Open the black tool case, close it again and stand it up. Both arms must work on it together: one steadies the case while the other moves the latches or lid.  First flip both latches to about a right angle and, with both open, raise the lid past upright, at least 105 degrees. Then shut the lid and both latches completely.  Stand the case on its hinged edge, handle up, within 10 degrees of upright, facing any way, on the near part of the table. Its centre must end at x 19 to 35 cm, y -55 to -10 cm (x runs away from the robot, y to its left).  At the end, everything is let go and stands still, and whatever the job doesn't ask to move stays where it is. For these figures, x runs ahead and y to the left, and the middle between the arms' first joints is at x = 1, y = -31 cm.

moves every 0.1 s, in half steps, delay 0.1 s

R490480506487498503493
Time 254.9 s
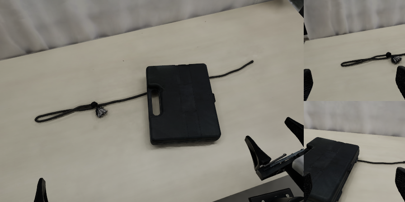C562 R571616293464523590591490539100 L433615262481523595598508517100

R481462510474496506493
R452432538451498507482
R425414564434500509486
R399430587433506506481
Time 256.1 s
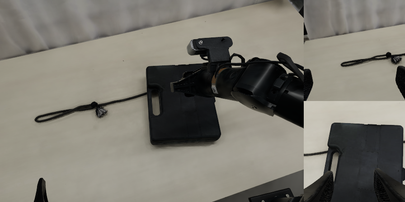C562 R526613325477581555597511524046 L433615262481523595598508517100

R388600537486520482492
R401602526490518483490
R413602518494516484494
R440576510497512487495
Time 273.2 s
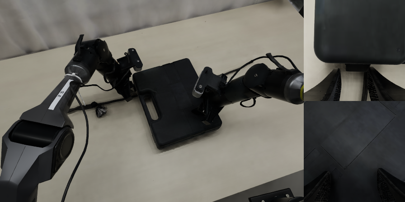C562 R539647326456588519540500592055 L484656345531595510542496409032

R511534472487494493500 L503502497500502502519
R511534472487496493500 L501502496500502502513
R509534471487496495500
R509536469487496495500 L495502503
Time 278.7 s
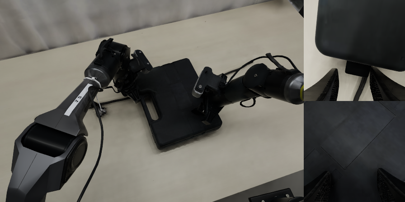C562 R539647326456588520540499592055 L482655343502599515556512418043

R500490500 L475486484503504478500
R500490500 L480480446506510465500
R498490500 L490474411506512458500
R500490500 L516478391509514463500
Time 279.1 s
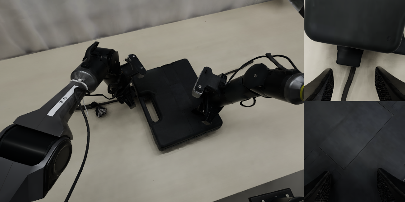C562 R539647326457588520540499592055 L480654335514598513555503417049

R500492500 L539476398516514469500
R498492500 L552480405520516478500
R498490500 L559484407519518482500
R500490500 L560488414517520488500
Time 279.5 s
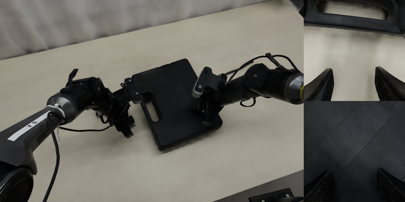C562 R539647326457588520540499592055 L485653315529595512550495413049

R500490500 L556490421516520492500
R498492500 L543490449516516494500
R500490500 L529490472515510495500
R500490500 L513490499513504497500
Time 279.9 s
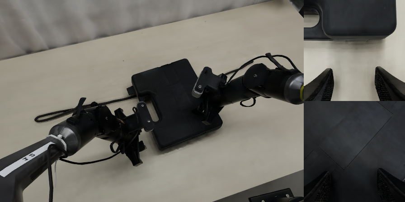C562 R539647326457588520540499592055 L494652298536593511539496408049

R498490500 L505488514511502498500
R498490500 L500488518510500500500
R500490500 L499488520508500500500
R500490500 L499488520508500500500
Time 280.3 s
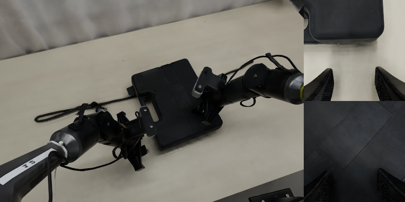C562 R539647326457588520540499592055 L496652295537592512538497407049

R500490500 L497490520508500500500
R498490500 L497490520508500500500
R498490500 L497490520508500500500
R500492500 L497490520508500500500
R500492500 L497490520508500500500
R500492500 L497490520508500500500
R500492500 L498492518506500499500
R500492500 L499494512
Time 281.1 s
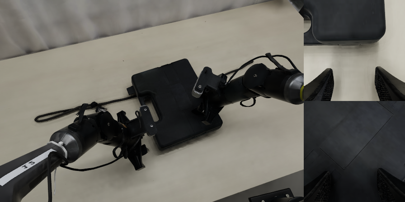C562 R539647326457588520540499592055 L497652296537592514538498407049

R500492502 L500494510
R500492502 L500494510
R498492501 L500494510
R498492501 L500494510
R498492501 L500494510
R499492504 L500494510
R499492504 L498496508
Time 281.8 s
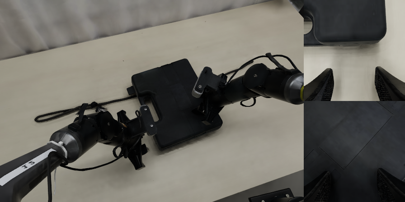C562 R539647326457588520540499592055 L497652297537592514537499407049

R498494501 L499496506
R498494501 L499498504
R497494503
R497494503
R498494501
R498492501 L504508501503500497500
R500492502 L506518499503500495500
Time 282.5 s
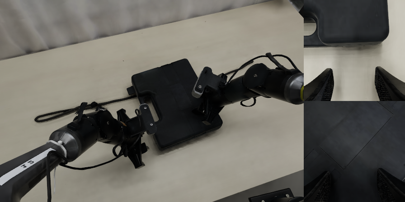C562 R539647326457588520539499592055 L497651298538591515537500407049

R500490502 L515536497506500485500
R500488500 L521554491505498479500
R500488500 L521552491503498480500
R500488500 L518540494502498484500
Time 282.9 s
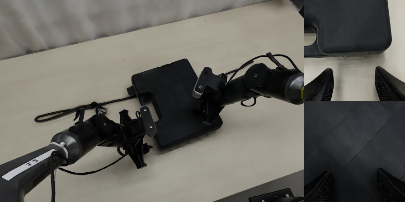C562 R539647326457588519538498592055 L500654299546586521536503407049

R500490502 L510524494498498489500
R500490502 L504518491495498495500
R500492502 L499518485494498499500
R499492504 L498520483492498500500
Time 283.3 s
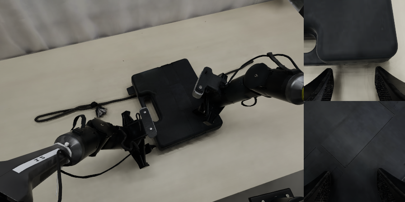C562 R539646326457588519538498593055 L502656300551583524537505407049

R499492504 L496520483492500500500
R499492504 L495518485491500502500
R500492502 L497518485491500502500
R499492504 L498518483492500500500
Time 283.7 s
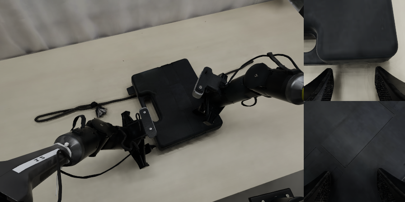C562 R539646326457588519538498593055 L501656300550583524537504407049

R499492504 L499518485492498500500
R499492504 L499518485494500501500
R499492504 L499518485492498500500
R499492504 L497518485492498500500
R499494504 L497518485492498500500
R499494504 L497518485492500500500
R499494504 L499518485492500500500
R499494504 L499518485492500500500
R499494504 L500518484494500501500
R499494504 L499516485494500501500
R499494504 L499516485492498500500
R499496504 L497516485492498500500
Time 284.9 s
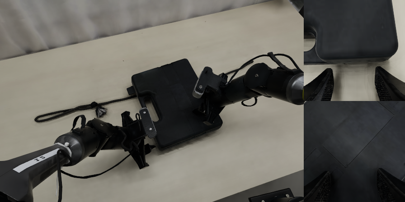C562 R539646326457588519538498592055 L501656300550583524537504407049

R500496502 L497516485492500500500
R500498502 L497516485494500501500
L499516485494500501500
L499516485492500500500
L500516484492498500500
L499516485492498500500
L499516485494500501500
L497516485492498500500
L497518485492500500500
L497518485492498500500
L500516484494500501500
L499516485494500501500
L499516485492500500500
L497516485492498500500
L499516485492498500500
L500518484492500500500
L497516485492500500500
L497516485494500501500
L499516485494500501500
L500518484492500500500
L500518484492498500500
L499516485492498500500
L497516485492500500500
L497516485492498500500
L500518484492500500500
L500516484492500500500
L500516484492500500500
L500516484492500500500
L500516484492500500500
L500516484492500500500
L499514485494500501500
L499512487
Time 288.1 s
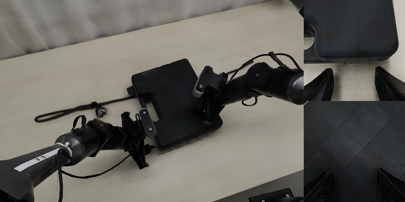C562 R539645326457588520539498592055 L501657300550583524538504407049

L500508492
L499504494
L501504496
L501502496
L501502496
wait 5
R502510499498500500500 L504502499499500498500
R503520497 L510502502501500496500
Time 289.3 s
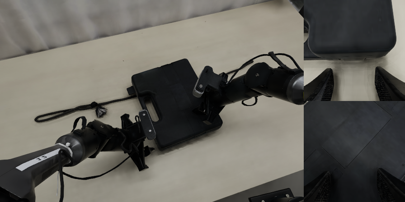C562 R539645326457588520539498592055 L501658299550584522538502408049

R505530489493498496500 L512502503
R506540477489496495500 L513500505503500495500
R508536477489498493500 L513498505
R508532477491498494500 L515498506503500495500
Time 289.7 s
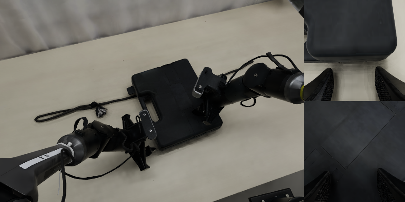C562 R539647326456588518539500592055 L502659299551583523539501408049

R508530477491498496500 L514498503
R510530478491496494500 L512498503
R508530477491496494500 L510498502500502498471
R508530477491498496500 L510498502500502498471
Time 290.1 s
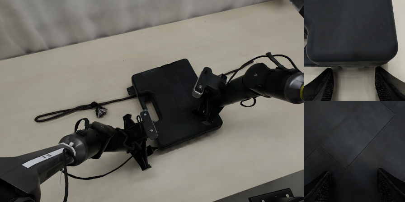C562 R539647326456588518539500592055 L503659299553582523539501408049

R504514491497498497500 L507496504500502498483
R501498502502500499500 L506496508502502499489
L506496508502500499490
L507496506502502499490
L507496506
L507496506
L506496508
L506496508
L507496506
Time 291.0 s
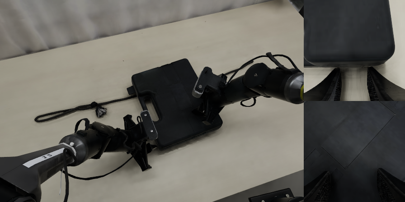C562 R539647326456588519539500592055 L503659299553582523539501408031

L507496506
L507496506
L507496506
L507496506
L505496505
L505496505
R502514492496500499500 L501498502499500506490
R504524484492498498500 L497498497497500514490
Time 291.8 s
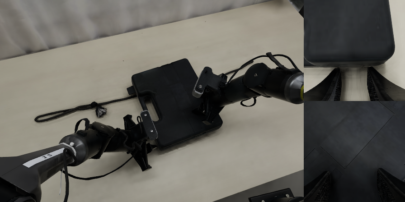C562 R539647326457588519539499592055 L503659299553582523539501408031

R506534475489498495500 L495496497489498530490
R508542467485496494500 L497496495484500539490
R507542469485496494500 L495496497487498538490
R507540469485498494500 L493494496485498544490
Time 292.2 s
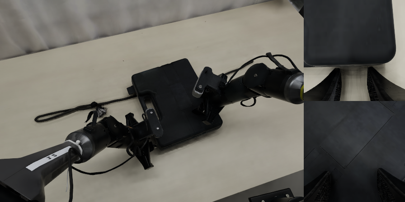C562 R539647326457588519539499592055 L503659299544588519538501408031

R507538469484498496500 L493494496482500549490
R507538469484498496500 L493492496481498555490
R507538469485498494500 L491492496480500559490
R507540469485496494500 L493492496480500557490
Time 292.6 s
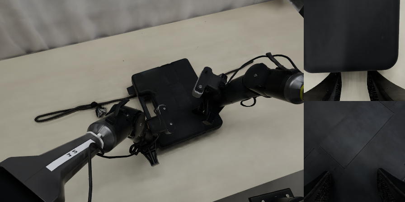C562 R539647326457588519539499592055 L502658299516598508539501408031

R507538469484498496500 L493492496481500553490
R507538469485496494500 L495494497486500540490
R507540469485498494500 L495496497491502529490
R507538469484498496500 L497498497496502516490
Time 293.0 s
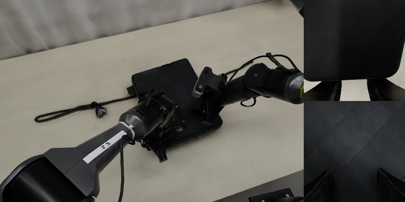C562 R539647326457588519539499592055 L502657298490599497540501408031

R507538469485496494500 L499500498498502508490
R507538469485496494500 L499500498499502504519
R507538469484498496500 L499500498499502504520
R507538469484498496500 L500500498501502502513
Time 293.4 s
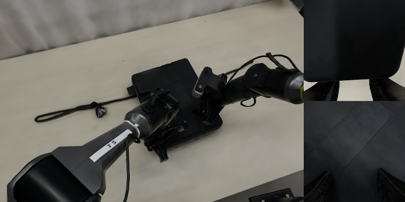C562 R539647326457588519539499592055 L501656298486599495539501408036

R507538469485498494500 L503498505
R507540469485496494500 L502496507
R507538469484498496500 L502496507
R507538469485496494500 L499496506507498487500
R507538469485498494500 L493498502510494476500
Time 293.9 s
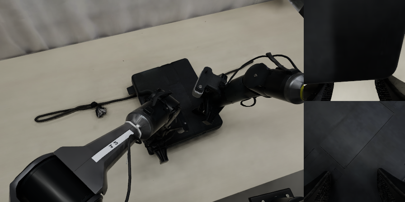C562 R539647326457588519539499592055 L501657297485599494538500408049

R507538469484498496500 L489500502516488450500
R507538469485496494500 L490498508521482429500
R507538469485496494500 L498498516526480416500
R507538469484498496500 L507498522529478412500
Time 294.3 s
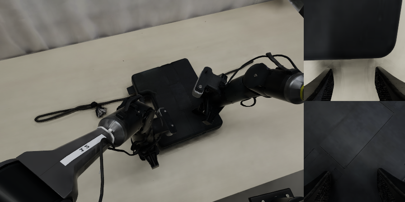C562 R539647326457588519539499592055 L498659294511599497544492410049

R507538469485496494500 L516494527530478419500
R507538469485496494500 L519494531530478425500
R507538469484498496500 L517490531526482443500
R507538469485498494500 L512492526520486460500
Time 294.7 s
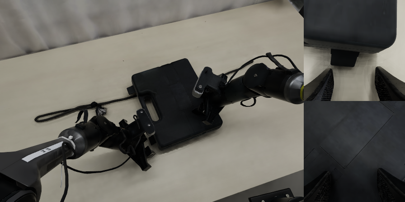C562 R539647326457588519540499592055 L501660296553584511548481414049

R507540469485498494500 L506494518511492478500
R507538469484498496500 L503498505504496491500
R503518486492498498500 L498500500
R498498501502500500500 L497500497
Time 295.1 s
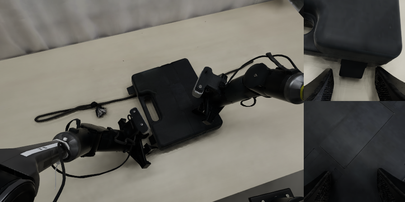C562 R539647326457588519540499592055 L502659299563575520549481415049

L495502495498500500470
L497502495498500500470
L497502495498498500483
R500504498 L495502497500498500485
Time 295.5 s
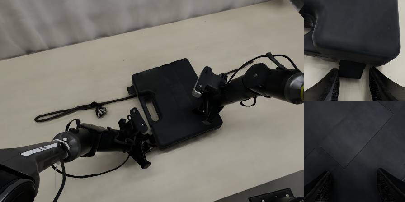C562 R539647326457588520540499592055 L503659299563575520549481415036

R500504498 L495502497500498500485
R500504498 L495502497498498500485
R500504498 L495502497
R500504498 L495502497
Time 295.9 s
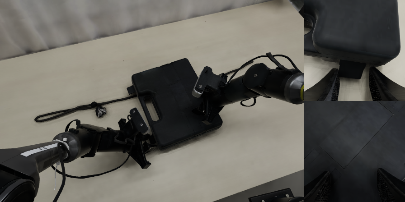C562 R539647326457588520540499592055 L503659299563575520549481415036

R500504498 L495502497
R500504498 L495502497
R500504498 L495502497
L495502497
L497502497
L497502497
L497502497
L497502497
L497502497
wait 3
R502512490494500499500 L499500498496498507490
R504522482493498496500 L499498498494498515490
R506530475489498495500 L497496497487496530490
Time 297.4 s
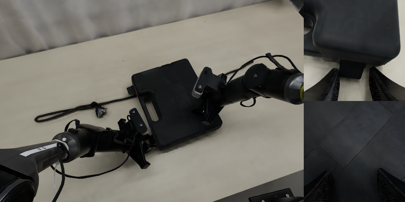C562 R539647326457588520539499592055 L502659298562576519549482415036

R509540469485496494500 L494494499482496541490
R509538471485498494500 L492492498480494549490
R509536471487498495500 L492492498480494551490
R508536473487498495500 L495490497479496553490
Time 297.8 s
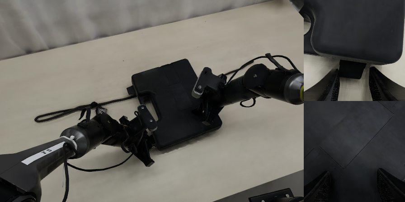C562 R539647326457588519539499592055 L501659298547587513552485416036

R508536475487498495500 L495490497479496553490
R508536475487498495500 L494488499479496553490
R508534475487498495500 L494486499479496553490
R508534475487498495500 L496486499480498549490
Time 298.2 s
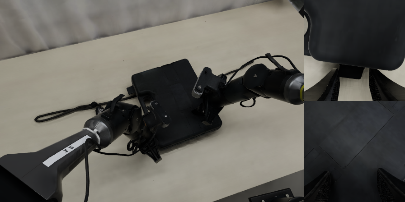C562 R539647326457588519539499592055 L501657298517598502557492418035

R508534475487498495500 L496488499482498547490
R508536473487498495500 L498490500487498536490
R508536473487498495500 L498492500490498526490
R508536473487498495500 L500494500494498515490
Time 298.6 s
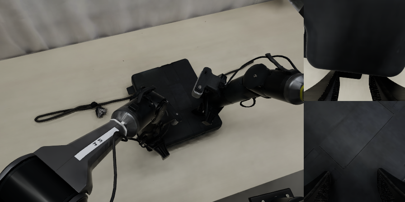C562 R539647326457588519539499592055 L500656298495600493558497419035

R508536475487498495500 L502494499498496510490
R504510491495498497500 L502496500499494506515
R498482508504500501500 L502496500499494504516
R501486504 L500494500510500500514
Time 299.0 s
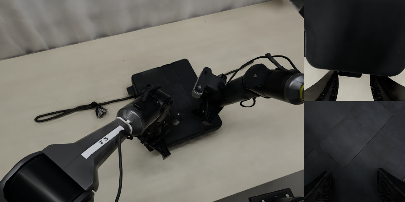C562 R539647326457588519539499592055 L500656297491599491558498419038

R501490502 L504490507524510495500
R500490502 L504482509546520486509
R500490502 L505474515565528479508
R500490502 L510470517573534468512
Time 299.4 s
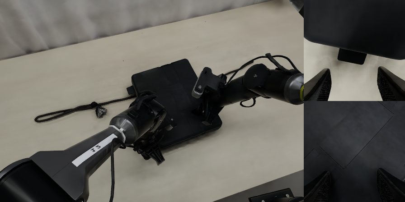C562 R539647326457588519539499592055 L495657294488599495561503421055

R500490502 L514468520575536462508
R500490502 L518468521569536453512
R500490502 L522468520565534446509
R498492501 L524468520556530437514
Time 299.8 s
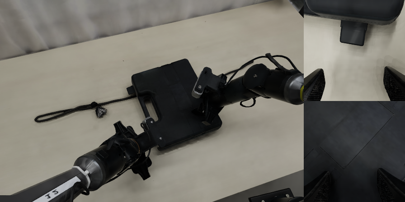C562 R539647326457588519540499592055 L491656293505595530552523418070

R498492501 L526466521549526432510
R498492501 L533468518537522423513
R498492501 L536466515528518418509
R498492501 L536472513517514422510
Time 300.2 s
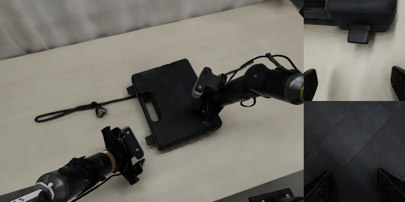C562 R539647326457588520539499592055 L490655294543576549554522419090

R498492501 L533478510510512426506
R498492501 L529480509507510444505
R497494503 L525480506508510459500
R498494501 L523480506510508478500
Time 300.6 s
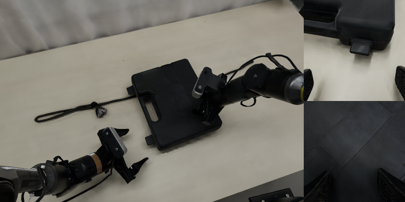C562 R539647326457588520539498592055 L491655295567556550559502419099

R498494501 L521482505509508488500
R497494503 L517484506510508494500
R497494503 L517484506509508496500
R498494501 L517484506509508496500
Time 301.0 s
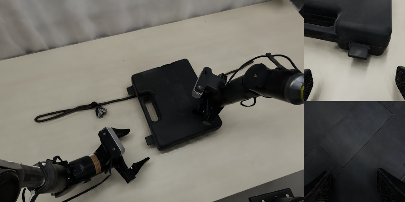C562 R539647326457588520539498592055 L492655295570552549559498419099

R497494503 L517484506511506497500
R498494501 L517484508511506497500
R497494503 L517484508511508497500
R498494501 L515484508511506497500
R498494501 L517484508511508497500
R498494501 L517484508511508497500
R498494501 L517484508511508497500
R497494503 L517484508511506497500
R496486501496510499500 L524492512511506497500
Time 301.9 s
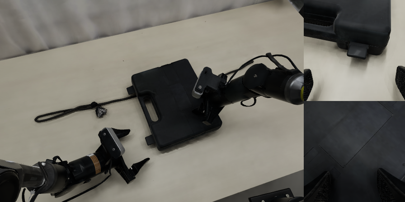C562 R539647326457588520539498592055 L492655295570552549558498419099

R496478499492520498500 L527502517511506497500
R478460499487544495493 L545512525511506498500
R455450497485558494493 L561516537513506499500
R459460498489550495493 L552506533513504499500
